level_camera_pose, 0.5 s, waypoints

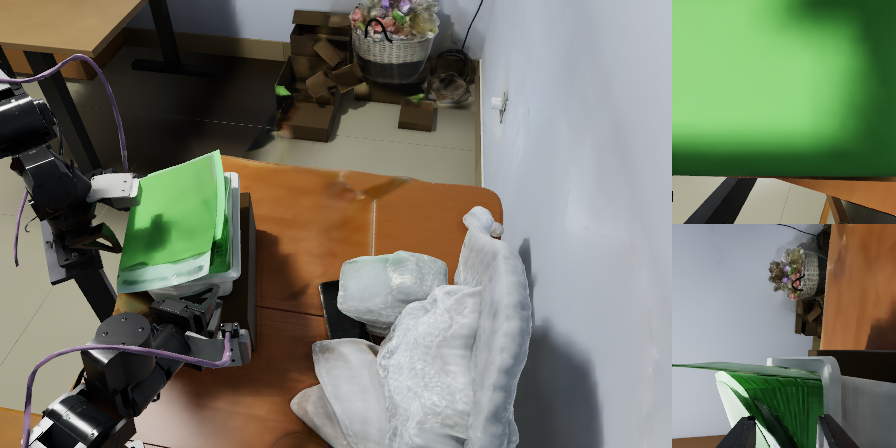R -177 633 433, 39 21 90, 4 97 -24, 23. L -374 667 606, 41 91 9, 11 5 -99, 89. Camera 877, 0 74 68, 100 0 0
R456658358539521590504597476023 L406667401541591509511505401089

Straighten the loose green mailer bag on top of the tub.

L401667402540591510511507401090
